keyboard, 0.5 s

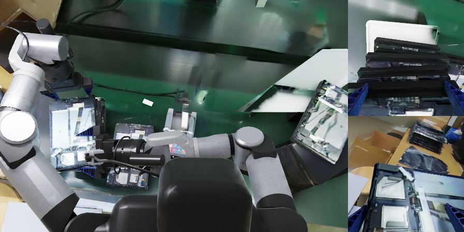R -308 1008 206, -96 28 5, -4 -31 95, 103. L -350 1019 405, 1 100 -7, 99 0 15, 103. Camera 1242, 0 95 31, 100 0 0

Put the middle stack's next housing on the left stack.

R> a2 f8 s7 q1 L> f7 w2 i1
